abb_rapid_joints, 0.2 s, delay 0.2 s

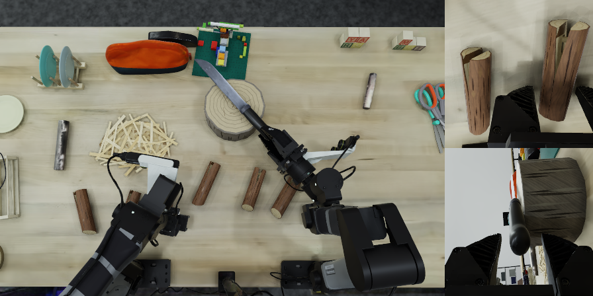R joints 7 105 15 83 -32 87, 365 -98 98, 77 64 -10, -8 -5 -100, 53. L joints -29 69 35 -56 0 -18, 145 168 13, 0 0 -100, -19 -98 0, 58. Camera 177 10 870, 19 0 -98, 1 -100 0
T_ROB_R: MoveAbsJ [7.4,104.7,15.0,83.3,-31.9,87.2], vmax, fine, tool0;
T_ROB_R: g_MoveTo 53.3;
T_ROB_L: MoveAbsJ [-29.5,69.1,35.3,-55.5,-0.5,-18.0], vmax, fine, tool0;
T_ROB_L: g_MoveTo 58.1;

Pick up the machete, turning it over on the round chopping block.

T_ROB_R: MoveAbsJ [8.4,104.9,17.0,83.0,-29.6,87.9], vmax, fine, tool0;
T_ROB_R: g_MoveTo 11.6;
T_ROB_L: g_MoveTo 57.4;
